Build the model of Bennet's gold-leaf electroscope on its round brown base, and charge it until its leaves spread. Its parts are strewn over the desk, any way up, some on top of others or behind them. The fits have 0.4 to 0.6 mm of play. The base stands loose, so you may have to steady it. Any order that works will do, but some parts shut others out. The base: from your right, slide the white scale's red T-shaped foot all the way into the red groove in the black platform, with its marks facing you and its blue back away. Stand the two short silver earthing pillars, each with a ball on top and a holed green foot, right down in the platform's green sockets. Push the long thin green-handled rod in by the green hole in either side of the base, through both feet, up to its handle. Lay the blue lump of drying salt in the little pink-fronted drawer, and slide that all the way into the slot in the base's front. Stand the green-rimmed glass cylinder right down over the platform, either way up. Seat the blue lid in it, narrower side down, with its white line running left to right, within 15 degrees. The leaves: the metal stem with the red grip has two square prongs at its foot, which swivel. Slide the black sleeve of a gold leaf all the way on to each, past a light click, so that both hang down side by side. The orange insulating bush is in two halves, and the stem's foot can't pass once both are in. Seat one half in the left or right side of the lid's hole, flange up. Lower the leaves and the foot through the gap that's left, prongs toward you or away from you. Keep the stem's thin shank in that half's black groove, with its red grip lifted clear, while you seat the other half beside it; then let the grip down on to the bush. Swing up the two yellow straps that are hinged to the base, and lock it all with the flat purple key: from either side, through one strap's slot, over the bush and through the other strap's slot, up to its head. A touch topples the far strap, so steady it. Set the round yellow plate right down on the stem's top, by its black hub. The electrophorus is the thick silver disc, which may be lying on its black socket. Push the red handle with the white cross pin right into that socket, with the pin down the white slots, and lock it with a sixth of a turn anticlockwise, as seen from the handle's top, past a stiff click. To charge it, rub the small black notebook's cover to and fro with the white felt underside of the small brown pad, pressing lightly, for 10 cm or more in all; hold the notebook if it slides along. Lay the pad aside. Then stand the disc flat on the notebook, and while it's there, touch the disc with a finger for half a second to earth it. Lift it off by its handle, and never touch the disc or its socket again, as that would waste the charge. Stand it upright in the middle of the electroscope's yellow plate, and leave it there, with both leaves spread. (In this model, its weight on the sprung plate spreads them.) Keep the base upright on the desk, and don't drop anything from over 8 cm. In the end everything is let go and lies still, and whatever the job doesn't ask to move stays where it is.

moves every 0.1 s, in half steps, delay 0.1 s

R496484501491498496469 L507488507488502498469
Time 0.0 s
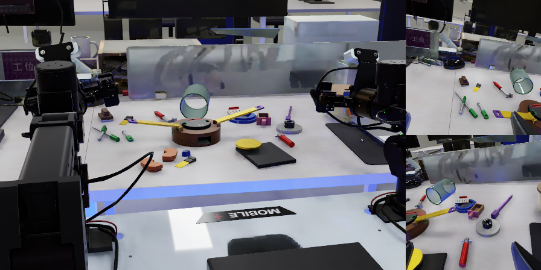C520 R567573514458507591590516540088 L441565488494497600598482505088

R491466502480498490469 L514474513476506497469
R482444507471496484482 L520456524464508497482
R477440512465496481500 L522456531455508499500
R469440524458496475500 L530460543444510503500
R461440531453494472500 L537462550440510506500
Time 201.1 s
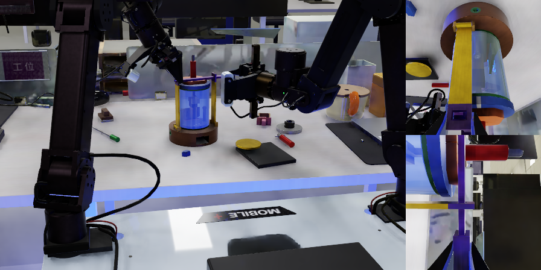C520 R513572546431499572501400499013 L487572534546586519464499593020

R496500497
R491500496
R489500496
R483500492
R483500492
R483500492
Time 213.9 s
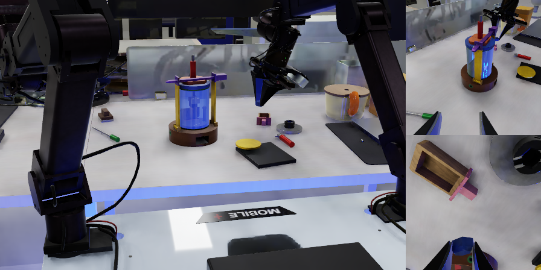C520 R537595561471595506535516408019 L450565498564522573575500434033

R524530562469588520490
R519534549476568518490
R507528528488538510490
R497522516497516505490
R494510507
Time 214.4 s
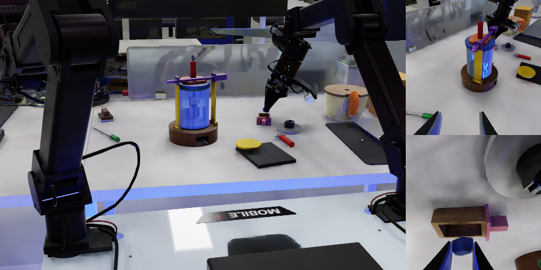C520 R542603572464593506479498402019 L450565498564522573575500434033

R497506505
R497500505
R497500504
R497500504
R497500504
hold
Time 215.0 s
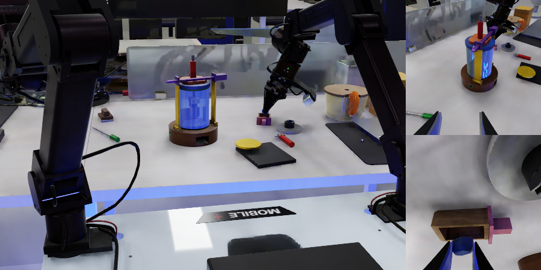C520 R542604572463593507479498402019 L450565498564522573575500434033

hold
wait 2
R498504502500504498490
R496510501501506496490
R498514502501506496490
R502516500
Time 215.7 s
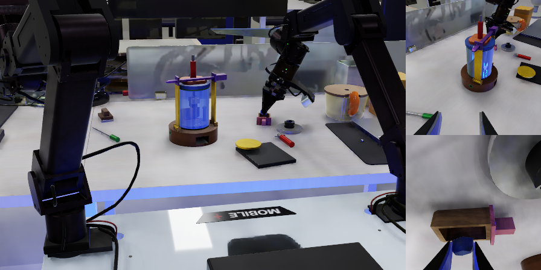C520 R541605572463593508477499403019 L450565498564522573575500434033

R504516501
R504512501
R506510499
R508510500
R509510498499500494490
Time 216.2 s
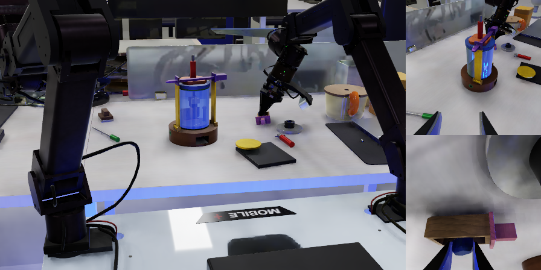C520 R539606572462592508477499403019 L450565498564522573575500434033

R511510498499502494490
R511510498499502494490
R511510498499502494490
R511508498499500494490
R511508498499500494514
R511508498499502494507
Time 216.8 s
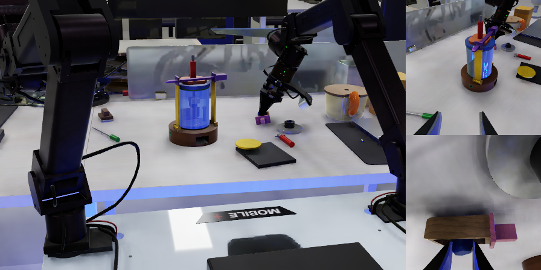C520 R539606572462592508476499403019 L450565498564522573575500434033

R508508500499502494505
R492494498
R492492500
R492492500
R494494501
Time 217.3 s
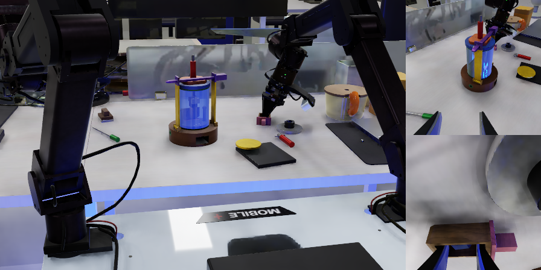C520 R542608572466594508475499403026 L450565498564522573575500434033

R496494501
R498496502
hold
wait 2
R504480499
R507460497
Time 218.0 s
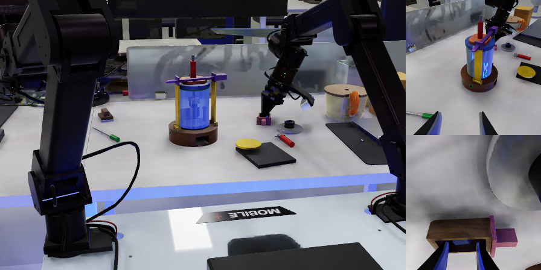C520 R541607572465593508475499403026 L450565498564522573575500434033

R507450495512484492500
R507448493522470484500
R504472493539448467500
R494494491552432457500
R489506492557422448500
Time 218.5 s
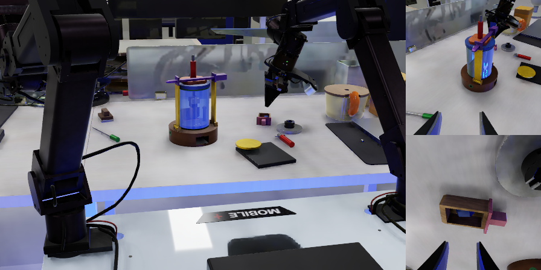C520 R542599570474595516497515401026 L450565498564522573575500434033

R491504496561420443500
R495498495559426443500
R495494493554432444500
R498492487554432437500
R502492482555430430500
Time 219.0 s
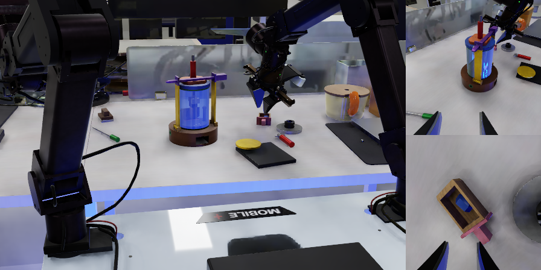C520 R539601565495590544562537431026 L450565498564522573575500434033

R501498474554434423500
R502504472555440421500
R503502476546454434500
R506494483537468448500
R505484497524484472500
